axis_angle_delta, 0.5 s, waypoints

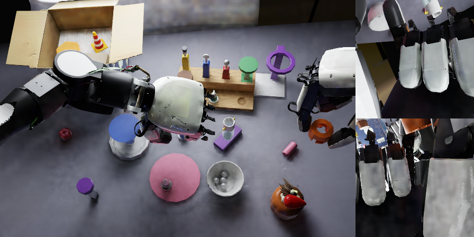R 406 -190 145, -70 52 -48, -60 -80 0, 32, tips 40 99 68, 43 42 73, 22 73 5, 37 71 -9, 48 71 -25. L 439 45 68, -53 -3 -85, 2 -100 2, 23, tips 45 -95 69, 44 -47 72, 22 -72 11, 34 -72 -3, 47 -70 -18. Camera 136 -7 712, 47 7 -88, 1 -100 -8

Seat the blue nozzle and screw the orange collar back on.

right position: 0.0 0.0 0.0; gripper: 2.2; thumb: 0.0 0.0 0.0; little: 0.0 0.0 0.0
left position: 3.2 -0.4 -5.4; rotation: 0.16 -0.37 -0.92 6.3; gripper: 2.9; thumb: 0.0 0.0 0.0; index: 0.0 0.0 0.0; ring: 0.0 0.0 0.0
